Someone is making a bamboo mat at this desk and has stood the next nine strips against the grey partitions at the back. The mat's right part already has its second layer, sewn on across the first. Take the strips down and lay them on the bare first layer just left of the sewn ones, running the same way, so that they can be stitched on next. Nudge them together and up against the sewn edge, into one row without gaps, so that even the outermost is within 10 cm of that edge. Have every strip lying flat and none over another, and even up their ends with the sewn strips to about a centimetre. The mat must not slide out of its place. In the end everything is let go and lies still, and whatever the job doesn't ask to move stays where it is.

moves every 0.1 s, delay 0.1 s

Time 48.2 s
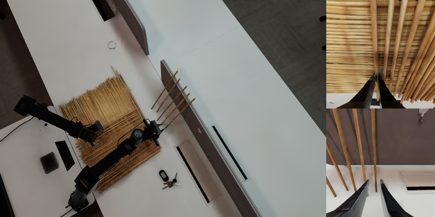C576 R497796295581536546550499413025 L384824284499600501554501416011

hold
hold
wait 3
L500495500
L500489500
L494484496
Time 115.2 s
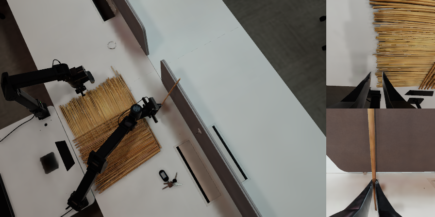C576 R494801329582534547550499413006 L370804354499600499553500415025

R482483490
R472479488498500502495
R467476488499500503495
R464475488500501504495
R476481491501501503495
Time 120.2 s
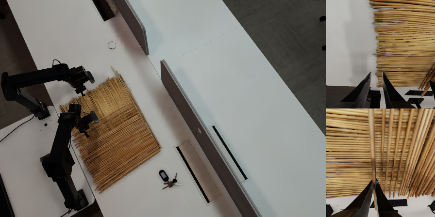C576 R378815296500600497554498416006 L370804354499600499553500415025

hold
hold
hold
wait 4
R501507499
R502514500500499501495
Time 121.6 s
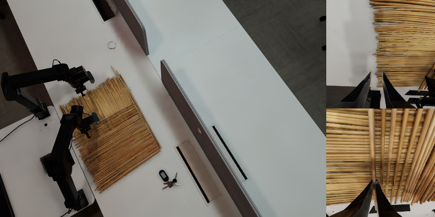C576 R378822295500600497553498415006 L370804354499600499553500415025

R501505502
R501504501
R501503501
R501503501500499500514
R501502501500499500507
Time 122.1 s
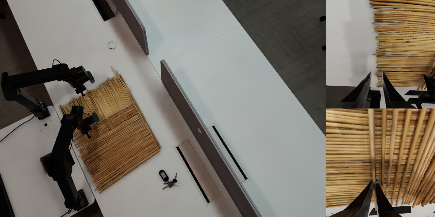C576 R378823296500600497553498415008 L370804354499600499553500415025

R501502501
R501502500
hold
hold
hold
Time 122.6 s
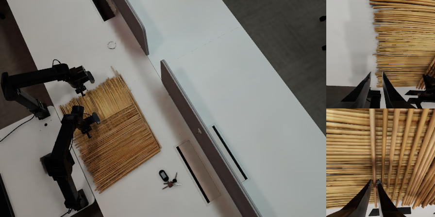C576 R379823296500600497554498416013 L370804354499600499553500415025

R500495500
R500489500
R504482494 L503502495500500500487
R507477488 L506503490500500500487
R514476479500500500513 L510505485500500500492
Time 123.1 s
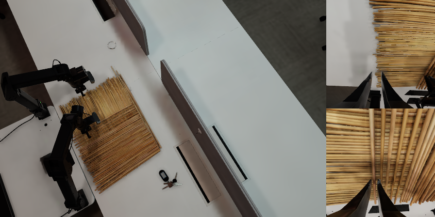C576 R381818293500600497554498416016 L372804352499600499552500415014

R518480472500500500513 L511506483
R520483469500500500508 L511507482
R512489482 L507505489
R512491482 L507505489
R515493475 L509505487
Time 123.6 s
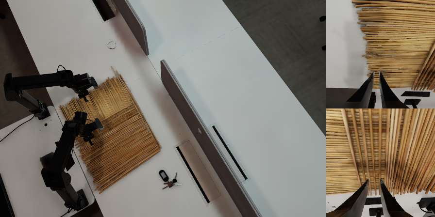C576 R387813283499600496554497416025 L376806346499600499552500415013

R521489469 L511506483
R514492482 L508504490
R513494482 L509503490
R516495475 L511504487
R522492469 L512505483
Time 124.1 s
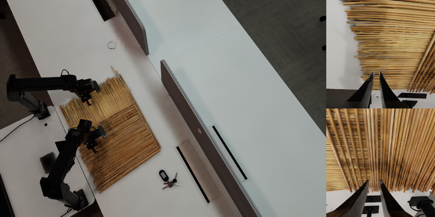C576 R395810271499600496553498415025 L380808339499600499552500414013

R514494481 L508503489
R512496481 L508503490
R516496475 L510504487
R522494469 L512506483
R513495480 L509504489
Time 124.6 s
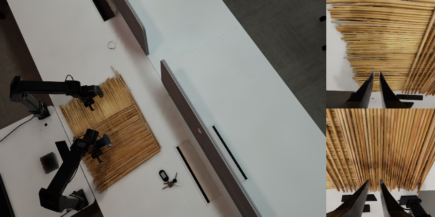C576 R405807258499600497553498415025 L384811332498600499551500414013

R512497480 L509504490
R516497474 L510504487
R521496468 L512506483
R513497480 L508503489
R512497479 L508504490
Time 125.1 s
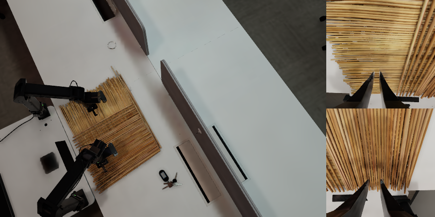C576 R412806247499600498553499415025 L388813326499600499552500414013

R516498474 L510505487
R520496467500500500500 L512507484
R512498479 L508504489
R511498480 L508504490
R516498474 L510506487
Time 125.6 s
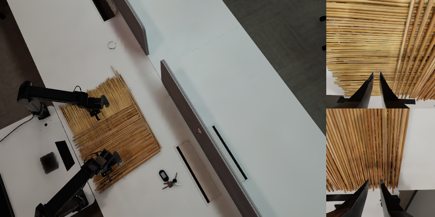C576 R418805237498600498553499415025 L392815321499600500552500415013

R519497470 L511508485
R512498479 L508505489
R509499483 L506505493
R509499484 L506505494
R508499484 L505506494
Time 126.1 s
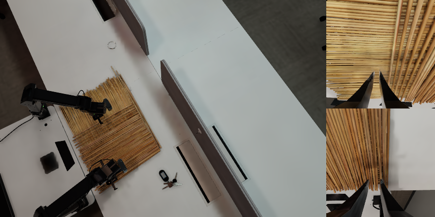C576 R426804227498600498552499415025 L395818316498600500552501415013

R506499487 L505505495
R505499490 L504504496
R504499492 L504503497
R503499493 L503502497
R503499494 L503502498
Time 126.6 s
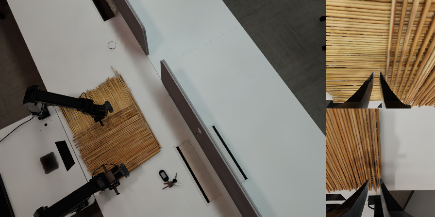C576 R429804222498600498553499415025 L396820314498600500552501415013

R503499494 L503502498
R503499494 L503503498
R502499496 L502502498
L502501499
hold
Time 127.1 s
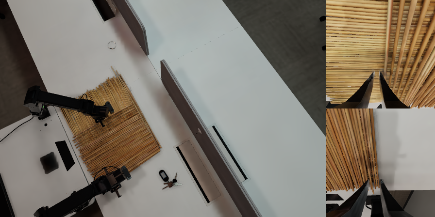C576 R430804219498600498553499415025 L397821313498600500552500415013

hold
hold
hold
L501502501
L500505500
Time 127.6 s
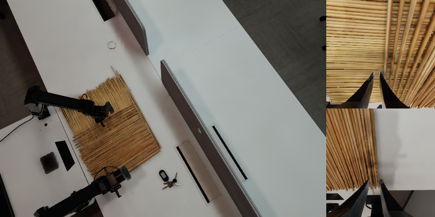C576 R430804219498600498553500415025 L397821313499600500552501415013

L500506500
L499507500
L499506500
L499505500
L499505501
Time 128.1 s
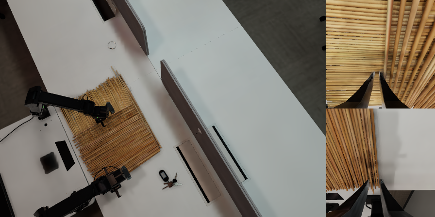C576 R430804219498600498553500415025 L398823313499600500553500415013

L499505501
L498505501
L498505500
L500500500
hold
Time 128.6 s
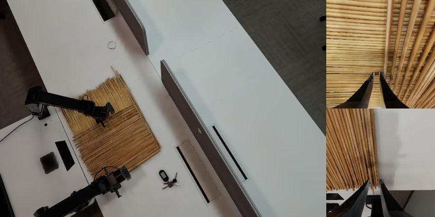C576 R430804219498600498553500415025 L398824313499600500553500415013

hold
hold
L501500497
L503500493
L505500489
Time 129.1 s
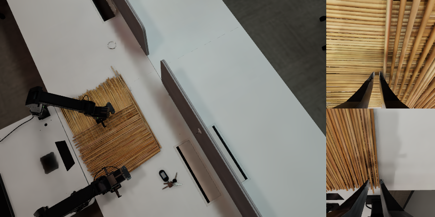C576 R430804219498600498553500415025 L399824312499600500552501415013

L506500487
L506500487
L506500487
L506500487
L505500488
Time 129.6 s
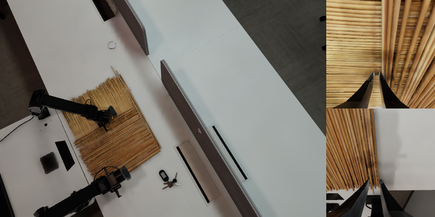C576 R430804219498600498553500415025 L402824306499600501552501415013

L503501492
L502501493
L503500493
L503501492
L503501492
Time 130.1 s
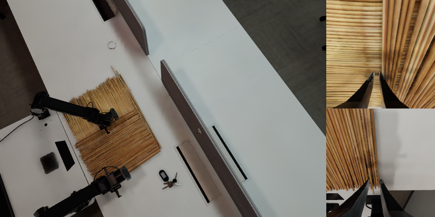C576 R430804219498600498553500415025 L405824303499600501553501415013

L502501492
L502501493
L501501495
L500501496
L499501497
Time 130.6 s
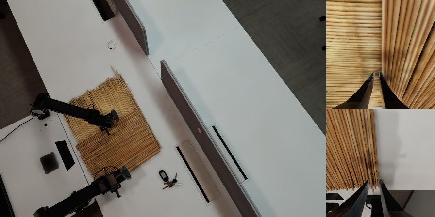C576 R430804219498600498553500415025 L405824301499600502553502415013

L499501497
L499501497
L499501497
L499501497
L500501498
L500501498
L499501498
L500500498
L498499500
L497498502
L496493504
L495487506
L494478509
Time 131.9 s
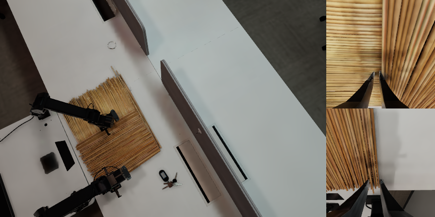C576 R430804219498600498553500415025 L404823301498600499553500415013

L495472512
L486467523502500499540
L476466533502500499540
L472472537503500499526
L473480535503501500507
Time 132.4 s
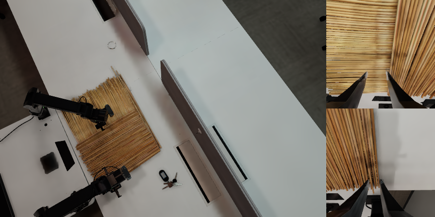C576 R430804219498600498553500415025 L397811309499600498554498416051

L477487530
L476488530
L474489532
L476489531
L476491531
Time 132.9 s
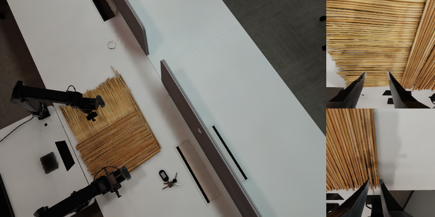C576 R430804219498600498553500415025 L385806321499600498553499415052

L476492530
L477493529
L485494520
L487495517
L487496516
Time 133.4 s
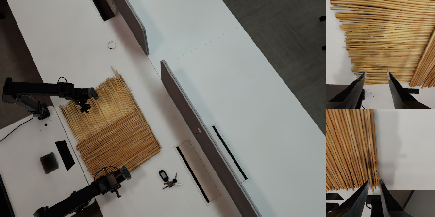C576 R430804219498600498553500415025 L377805329500600498553498415052

L486496517
L488496515
L490496513
L491496511
L492497511
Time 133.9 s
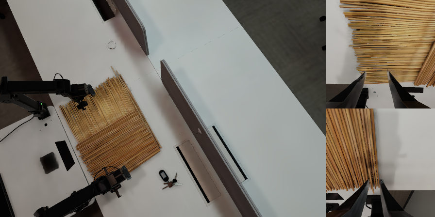C576 R430804219498600498553500415025 L373804334500600498552498415052

L492497511
L492497511
L493496509
L495497507
L496497506
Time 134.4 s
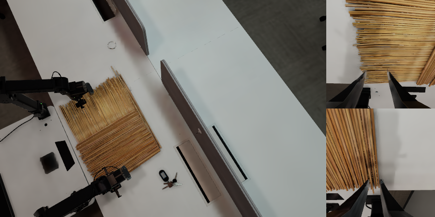C576 R430804219498600498553500415025 L371804336500600498552498415052

L496497505
L497497505
L497497505
L497497505
L498498505
L499498504
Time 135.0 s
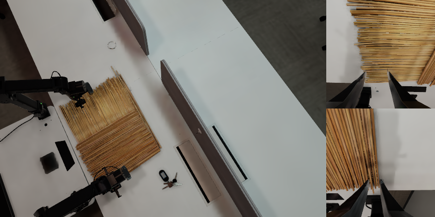C576 R430804219498600498553500415025 L370803337499600499552500415052

L500499502
hold
hold
hold
hold
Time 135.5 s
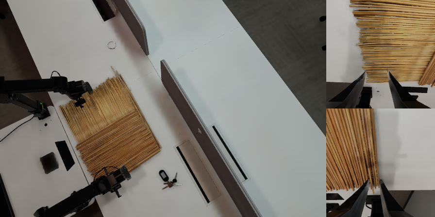C576 R430804219498600498553500415025 L370803337499600500552500415052

hold
hold
hold
hold
hold
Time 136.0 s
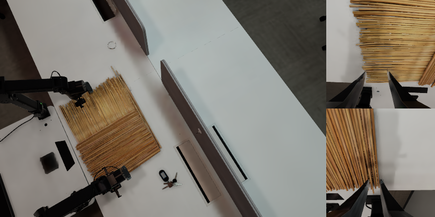C576 R430804219498600498553500415025 L370803337499600500552500415052

hold
hold
hold
hold
hold
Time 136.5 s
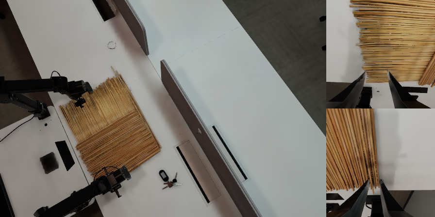C576 R430804219498600498553500415025 L370803337499600500552500415052

done
